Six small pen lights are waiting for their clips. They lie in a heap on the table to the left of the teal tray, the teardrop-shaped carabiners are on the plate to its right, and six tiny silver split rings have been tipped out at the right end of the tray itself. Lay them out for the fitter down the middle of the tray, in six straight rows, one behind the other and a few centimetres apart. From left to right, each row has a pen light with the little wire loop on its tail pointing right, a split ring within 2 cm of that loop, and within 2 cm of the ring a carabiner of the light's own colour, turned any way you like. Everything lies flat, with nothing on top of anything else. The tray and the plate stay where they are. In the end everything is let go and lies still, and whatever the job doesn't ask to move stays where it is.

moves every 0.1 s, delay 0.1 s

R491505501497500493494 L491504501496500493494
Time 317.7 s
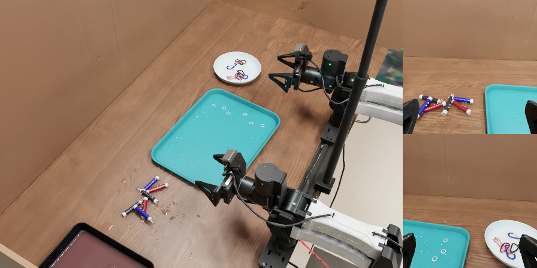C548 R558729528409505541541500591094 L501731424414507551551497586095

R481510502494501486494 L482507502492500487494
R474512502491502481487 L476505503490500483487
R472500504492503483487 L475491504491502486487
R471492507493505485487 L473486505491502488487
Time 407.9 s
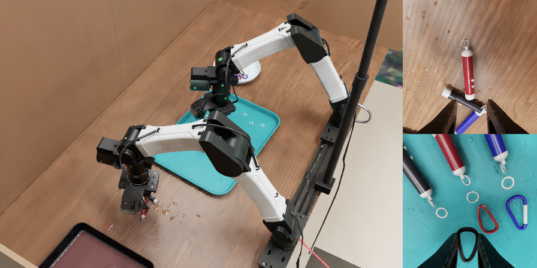C548 R513769501495600500451498587019 L456764422498600501401497511027

R516525494501493493500 L503520496499497495500
R516526494501493493500 L504521496499497495500
R515524494501494493500 L503519496499497496500
R514521494501495494500 L502516496499498497500
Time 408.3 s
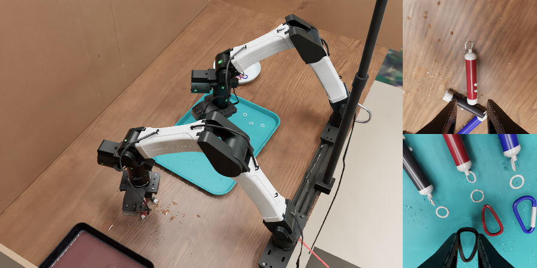C548 R514771501497600500448498586019 L457766421500600501400500509027

R513519494501496495500 L500514497499498497500
R513518494501496495500 L500513497499499497500
R513517494501497495500 L499512497
R512516495501497495500 L499512497
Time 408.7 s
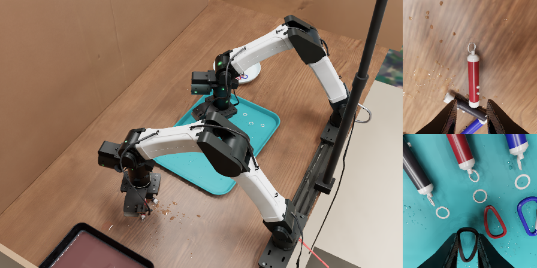C548 R515773501498600500448499585019 L457767421500600500400500508027

R509513496501497496500 L499510498
R506509498500498497500 L498504499
R503504500 L497500500
L497499500
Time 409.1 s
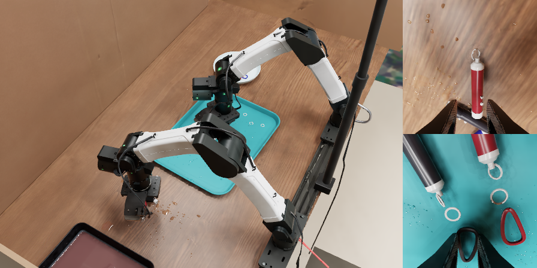C548 R517776500502600500445501584019 L458770421503600500400503508027

L497499500
L497499501
L498499501
L497498501
L498498501
L498498500
hold
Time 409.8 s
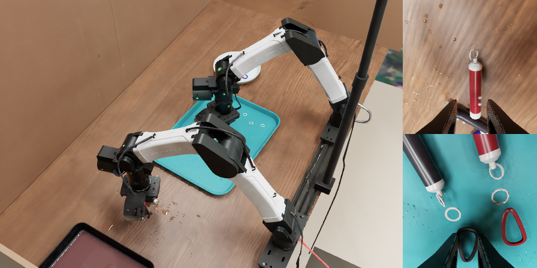C548 R517776500502600500445501584019 L457770421503600500400503508027

hold
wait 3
R500500500500500500514 L498505499500498500500
R500500500500500500511 L497511498500496500500
R495486500500500503506 L498514498500496500500
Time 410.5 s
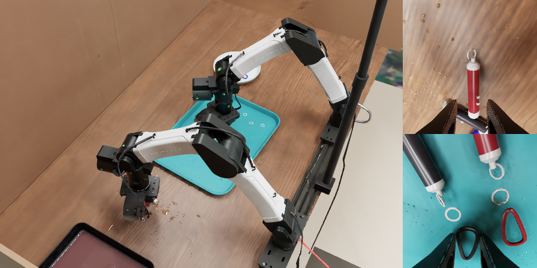C548 R517776500502600500445501584031 L456771421501600500400501507027

R489472500500500506500 L502514498
R483459500500500509500 L505513499
R487454505500505510500 L508516498499499497500
R492453511500509511500 L510519497499500496500
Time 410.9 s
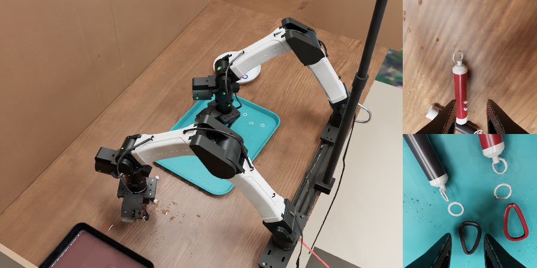C548 R518773500503600500445501584031 L453772421498600501400498504027

R506460519500513510500 L512517497499500495500
R518471528500516507500 L513513497499500495500
R527481531500518504500 L512512497499500496500
R526486531500518505500 L512512497499500496500
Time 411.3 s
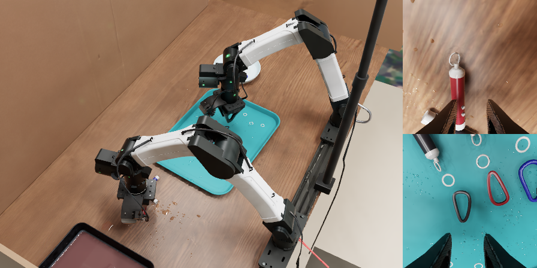C548 R524767506500600500456500590031 L453774421498600501400498504027

R526485530500518506500 L512512497499500495500
R526484531501518506500 L512512497499500495500
R521487527501520506500 L512511497499500496500
R516491523500522505500 L512511497499500496500
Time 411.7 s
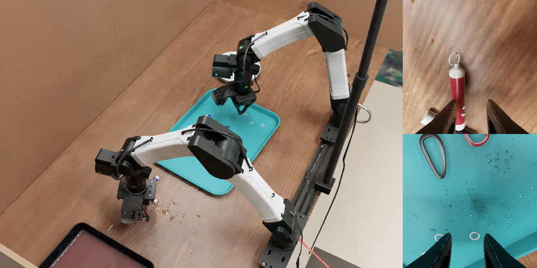C548 R534767516499600500472499596031 L453774421498600501400498504027

R509503514500523504500 L512511497499500496500
R504510507500521504500 L512511497499500496500
R501511503500519503500 L512511497499500496500
R500505502500514502500 L512511497499500495500
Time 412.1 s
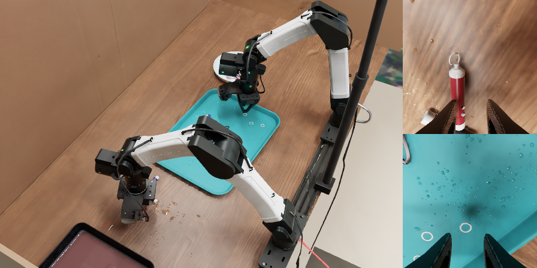C548 R537771518498600501490499599031 L453774421498600501400498504027

R501505501499511500500 L512511497499500495500
R503508500499509499500 L512511497499500496500
R505509499499507498500 L512511497499500496500
R505508499499506499500 L512511497499500495500
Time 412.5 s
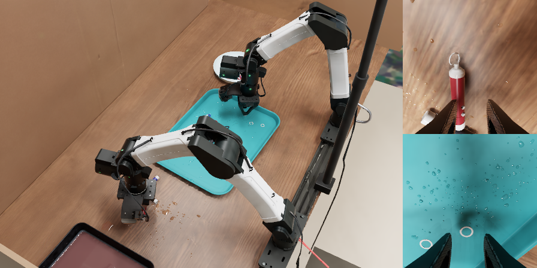C548 R539774518500600500497500600031 L453774421498600501400498504027

R503506499500506499500 L512511497499500495500
R502506499500505499500 L512511497499500496500
R502506499500505499500 L512511497499500496500
R502505499499505500500 L512511497499500495500
